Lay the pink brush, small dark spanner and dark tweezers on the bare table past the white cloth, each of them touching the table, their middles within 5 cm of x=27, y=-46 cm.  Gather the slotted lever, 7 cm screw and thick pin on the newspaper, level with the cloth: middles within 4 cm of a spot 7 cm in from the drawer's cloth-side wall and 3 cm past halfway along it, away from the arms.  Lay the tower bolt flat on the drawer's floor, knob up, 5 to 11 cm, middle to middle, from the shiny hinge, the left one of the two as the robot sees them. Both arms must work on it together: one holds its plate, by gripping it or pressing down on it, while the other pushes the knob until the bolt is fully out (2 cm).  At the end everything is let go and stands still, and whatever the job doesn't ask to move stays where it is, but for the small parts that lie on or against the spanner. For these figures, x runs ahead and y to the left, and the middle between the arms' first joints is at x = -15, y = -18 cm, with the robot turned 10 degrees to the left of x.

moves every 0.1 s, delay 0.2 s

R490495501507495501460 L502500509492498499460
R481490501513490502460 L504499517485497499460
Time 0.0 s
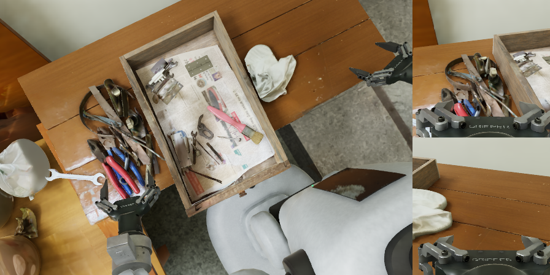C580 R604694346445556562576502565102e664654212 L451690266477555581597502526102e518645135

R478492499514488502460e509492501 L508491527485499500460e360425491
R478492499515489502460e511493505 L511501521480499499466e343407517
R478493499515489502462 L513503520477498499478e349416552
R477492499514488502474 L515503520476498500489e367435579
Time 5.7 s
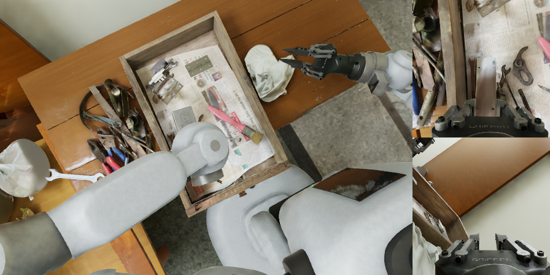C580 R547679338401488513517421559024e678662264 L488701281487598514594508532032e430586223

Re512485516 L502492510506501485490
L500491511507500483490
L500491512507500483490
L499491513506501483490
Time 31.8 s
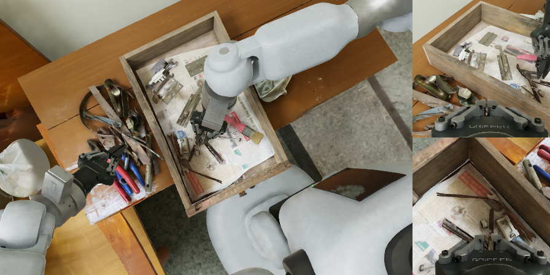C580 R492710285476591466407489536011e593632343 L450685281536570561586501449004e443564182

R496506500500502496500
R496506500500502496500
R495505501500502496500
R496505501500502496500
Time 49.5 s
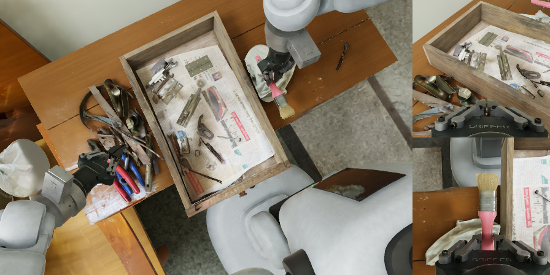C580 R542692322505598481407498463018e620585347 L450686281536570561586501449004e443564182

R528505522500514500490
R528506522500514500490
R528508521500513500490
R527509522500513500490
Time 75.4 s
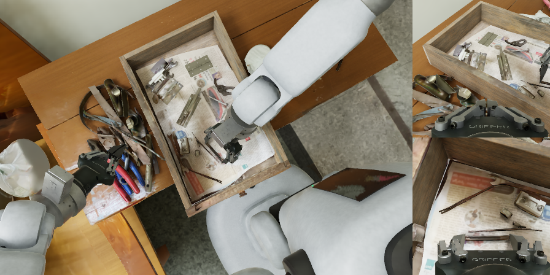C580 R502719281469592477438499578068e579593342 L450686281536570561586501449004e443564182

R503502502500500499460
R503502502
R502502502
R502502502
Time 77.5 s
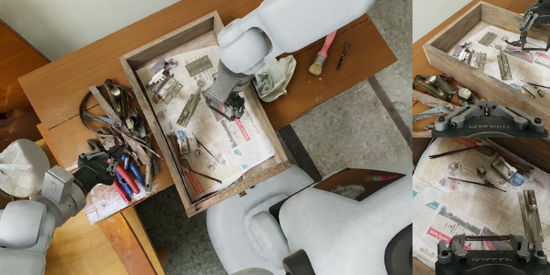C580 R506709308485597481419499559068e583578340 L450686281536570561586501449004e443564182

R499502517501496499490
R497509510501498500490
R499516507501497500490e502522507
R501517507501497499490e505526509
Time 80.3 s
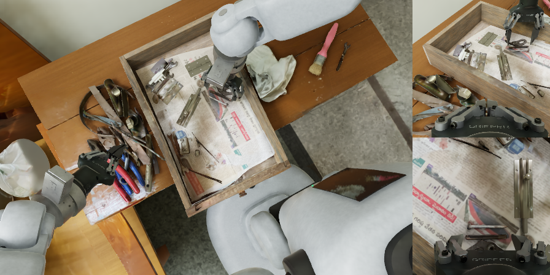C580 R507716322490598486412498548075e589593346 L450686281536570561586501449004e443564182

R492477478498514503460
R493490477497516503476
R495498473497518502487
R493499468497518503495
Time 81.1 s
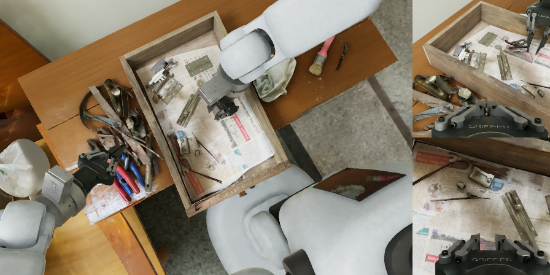C580 R501707304477596486443498582022e588587344 L450686281536570561586501449004e443564182

R496502467499517502500
R493501464498518503500
R494501462498518504500e479506493
R494501463499517504500e475506491
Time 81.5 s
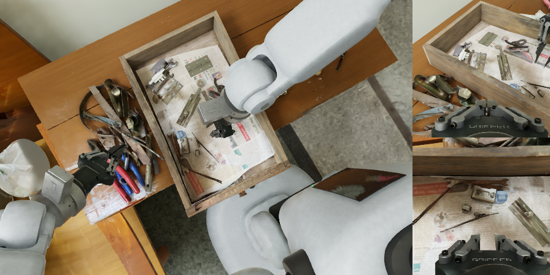C580 R499708294470595493468497595022e583588343 L450686281536570561586501449004e443564182

R496502467500516503500
R495502467499517503500
R498502479499510502500e493532500
R498503480499508502500e497542501
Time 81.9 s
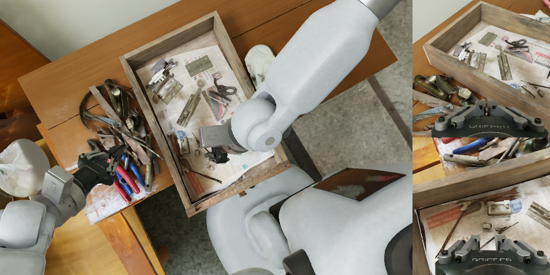C580 R496708281464593501495497600022e575594341 L450686281536570561586501449004e443564182

R497505482499513502500
R499504479498509501500
R500507485498505500500e502541497
R499509492500504501500e505541497
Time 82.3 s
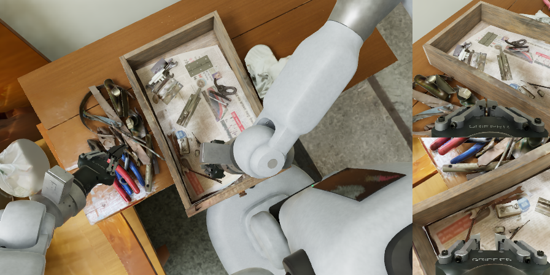C580 R495709274461592507511497599022e572609340 L450686281536570561586501449004e443564182

R500511492499504500500
R500509494
R499507496500502500500e504524496
R499506497e506527496
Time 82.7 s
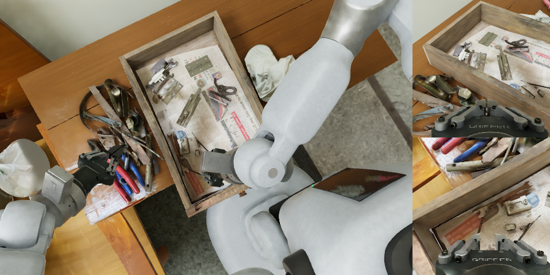C580 R494712271461592508516498599022e573621338 L450686281536570561586501449004e443564182

R501507495499502500500
R499505498
R500506498500502500500
R501505499e502513497
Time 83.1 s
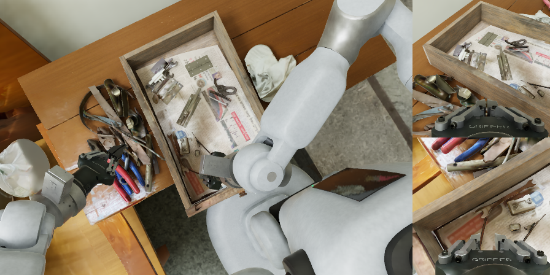C580 R494714270460591509518499598022e574629337 L450686281536570561586501449004e443564182

R502503499e503511498
hold
hold
hold
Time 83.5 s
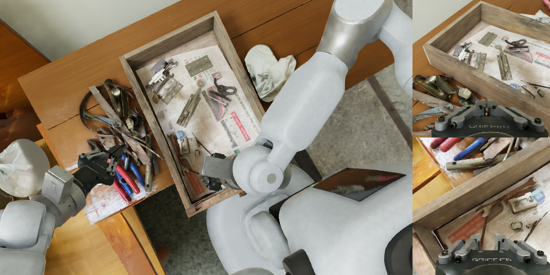C580 R494715269460591509520499598022e574632336 L450686281536570561586501449004e443564182

hold
R500504499
R500508499500498500500
R501507499
R502507500e504511498
R501507500e504513497
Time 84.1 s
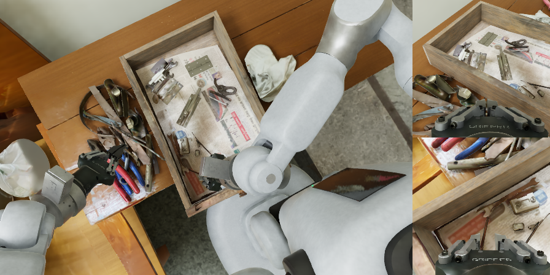C580 R494716269460591509518499598022e575633336 L450686281536570561586501449004e443564182

R500505499
R499504500
R500504500
R501504499
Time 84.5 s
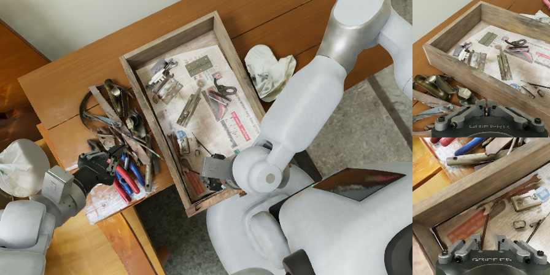C580 R494718269460591509518499598022e576636336 L450686281536570561586501449004e443564182

R501504499e502508498
R501504499500500499478e502508497
R501504500500501499478
R501505502500501499487
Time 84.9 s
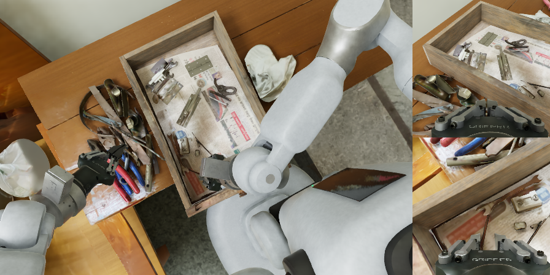C580 R494719269459591509518499598017e576637335 L450686281536570561586501449004e443564182

R501505502500500499495
R501505502500500499495
R501505502500500499495
R502505502
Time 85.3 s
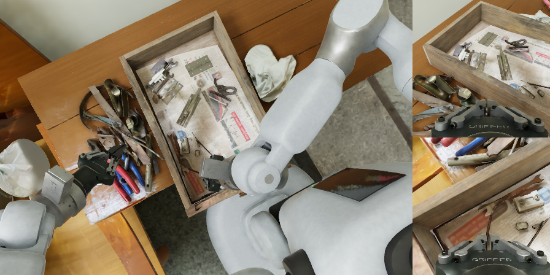C580 R493719268460591508518499598005e576638335 L450686281536570561586501449004e443564182

R502505502
R503505502
R503505502
R503504502
R503504502
R503497502
R503489502
R504474505501503500495
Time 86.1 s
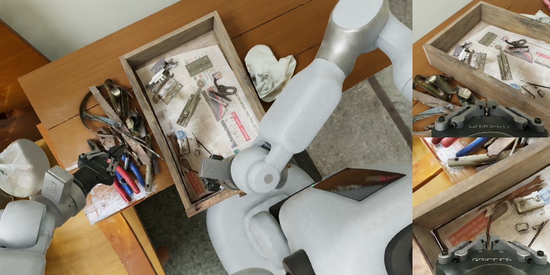C580 R493719268460591508518499598005e576638335 L450686281536570561586501449004e443564182

R505463507501506501495
R511469513500509501495
R516479520500511501495
R521486525500512500495e517481514
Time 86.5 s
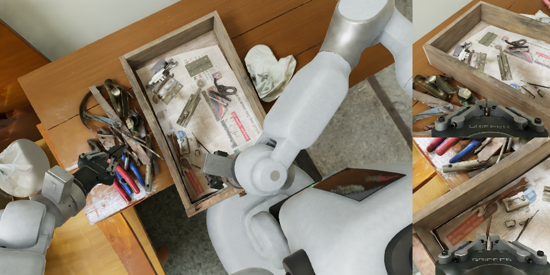C580 R496709271462592512524498597005e577634337 L450686281536570561586501449004e443564182

R522488524500511501495e518475515
R522489527501510501495
R524491526500509500495
R523490526500510500495e522475512
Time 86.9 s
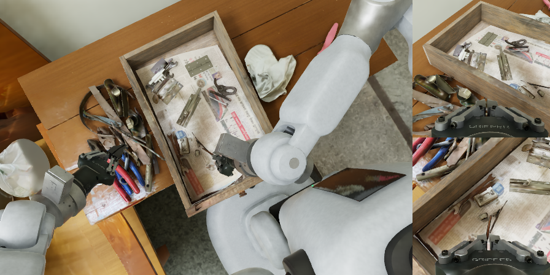C580 R504704281463591518541498591005e584627342 L450686281536570561586501449004e443564182

R523490525500510500495e519468512
R522490526501510500495
R523491526500510500495
R523491526500510500495e525474507
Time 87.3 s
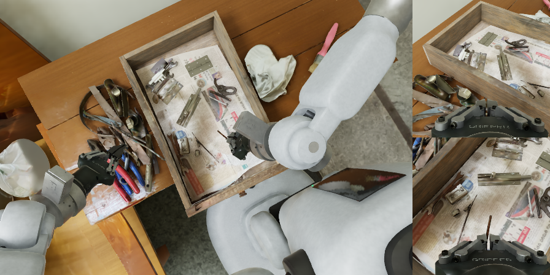C580 R514700291466591523554499584005e593619346 L450686281536570561586501449004e443564182

R523490526500510500495e523467507
R524491527501510500495
R525493527501511500495
R526496525500511500495e527478502
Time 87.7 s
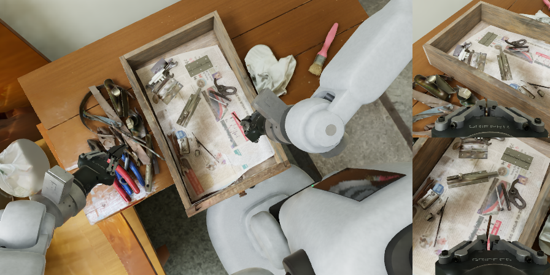C580 R523696302470591527565499576005e604610349 L450686281536570561586501449004e443564182

R526497524500511500495e526474500
R527497526501511499495
R528499524500511499495
R528501524500511500496
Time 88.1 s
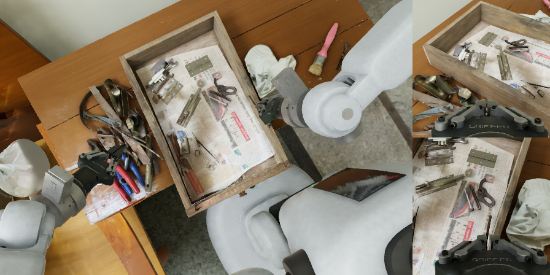C580 R534694312475591532577499564005e616603349 L450686281536570561586501449004e443564182

R528502523500511500495e530484495
R528503522500511500495e527482494
R528503524501511500495
R529505522500512500495
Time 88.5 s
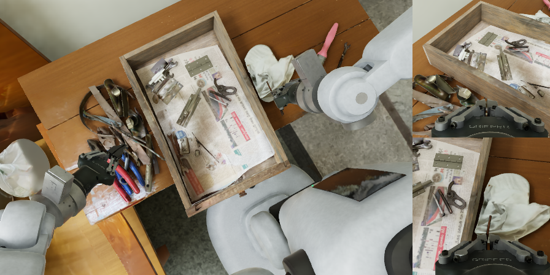C580 R545695321480591535586499551005e629599348 L450686281536570561586501449004e443564182

R529506521500512500496
R529507521500512500496
R529507520500512500496e527494489
R529507521500511500496e525493489
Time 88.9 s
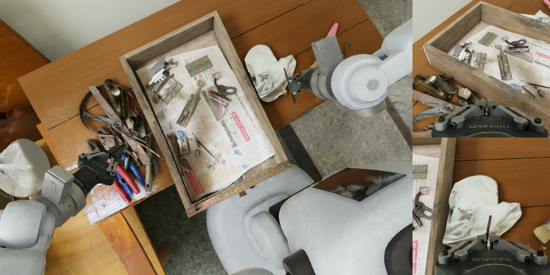C580 R557696330486591539593499536005e641598344 L450686281536570561586501449004e443564182

R529507522500511499496
R529507522500512499496
R529507522500512500496
R529508522500512500496
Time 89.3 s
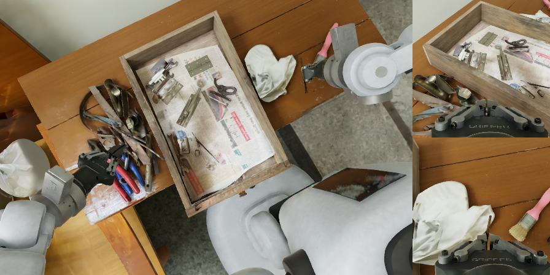C580 R569699338493591540598498521005e652596339 L450686281536570561586501449004e443564182

R529508522500512500496
R528507522500512500496
R529507522500512500496
R529507521500512500496
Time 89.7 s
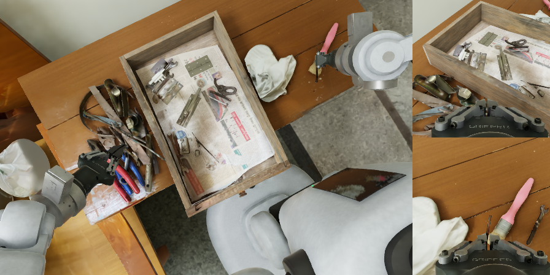C580 R580702346500591541600498504005e662598334 L450686281536570561586501449004e443564182

R529508521500512500496
R528508521500513500496
R529509522500513500496
R527513521500512500496
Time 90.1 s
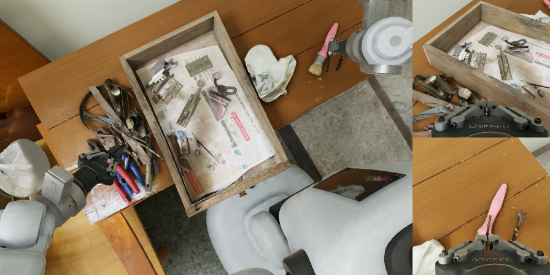C580 R592705354506591541599499487005e670599328 L450686281536570561586501449004e443564182

R526518519500512500496
R519523513500509500496
R511525506500506500496
R506521502500504499496
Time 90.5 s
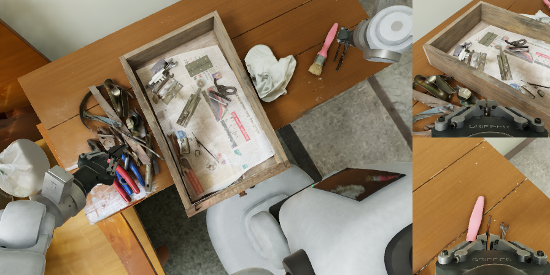C580 R601710362512591539596499471005e673601325 L450686281536570561586501449004e443564182

R503517501
R501515501e498509502
R502510500e501508499
R501507500
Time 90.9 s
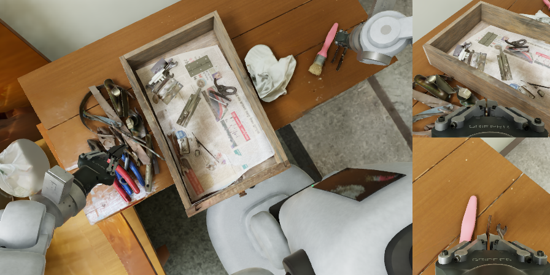C580 R603718363515591539594499467005e670603327 L450686281536570561586501449004e443564182

R500505501
R499503501500499500514
R500501500500499500508
R500499500500500500505
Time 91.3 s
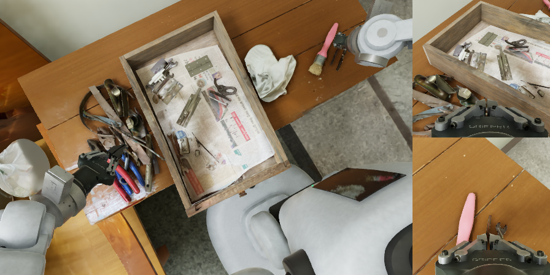C580 R604720363515591539594499467006e670605327 L450686281536570561586501449004e443564182

R500498500
R500493500
R500488500
R499491500
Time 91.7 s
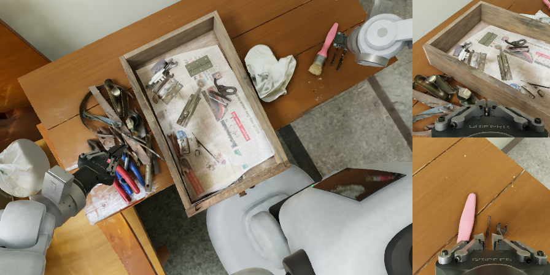C580 R604720363515591539594498467012e670605327 L450686281536570561586501449004e443564182

R498496500
R499500500
hold
hold
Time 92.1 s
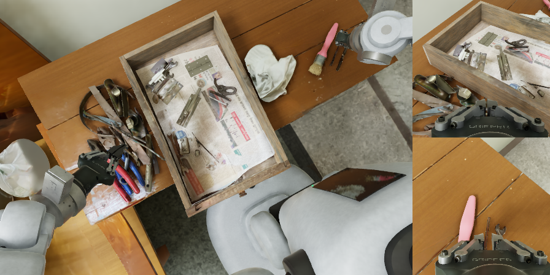C580 R604717363515591539594498467012e672604326 L450686281536570561586501449004e443564182

R499483499
R499467498
R497458498
R497458498
R497458498
R497458499
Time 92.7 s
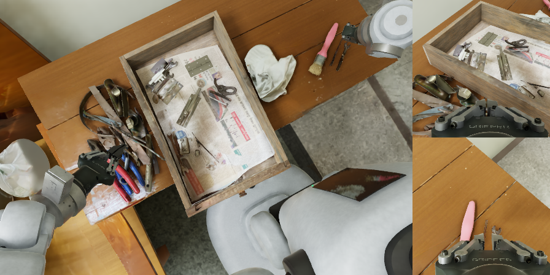C580 R604705362516591538594498467012e675602322 L450686281536570561586501449004e443564182

R497475500
R497491501
Re502504498
Re502504498
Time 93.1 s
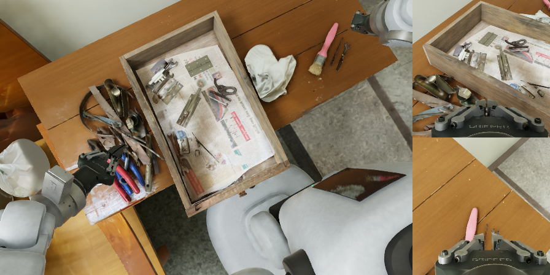C580 R603693362515591539594499467012e679600319 L450686281536570561586501449004e443564182

hold
hold
hold
hold
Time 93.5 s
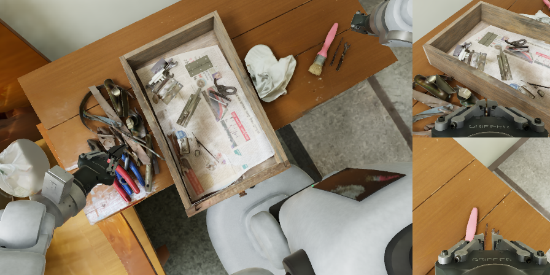C580 R603693361515591539594499467012e679601319 L450686281536570561586501449004e443564182

hold
hold
hold
hold
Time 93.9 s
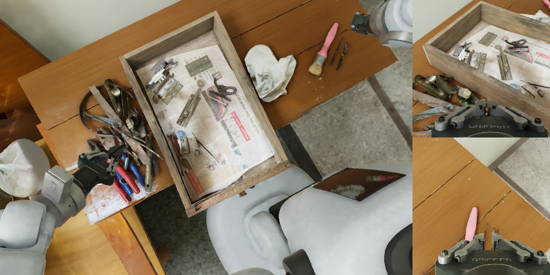C580 R603693361515591539594499467012e679601319 L450686281536570561586501449004e443564182

hold
hold
hold
hold
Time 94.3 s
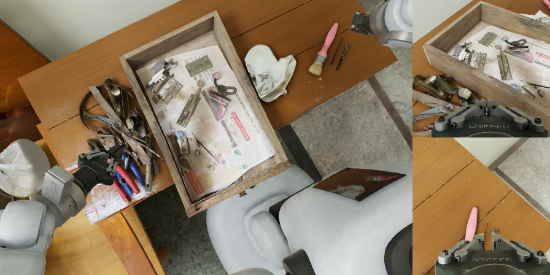C580 R603693361515591539594499467012e679601319 L450686281536570561586501449004e443564182

hold
hold
hold
hold
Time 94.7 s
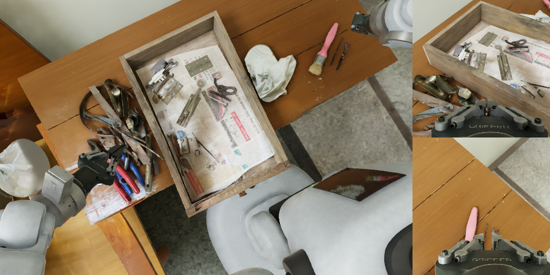C580 R603693361515591539594499467012e679601319 L450686281536570561586501449004e443564182

done
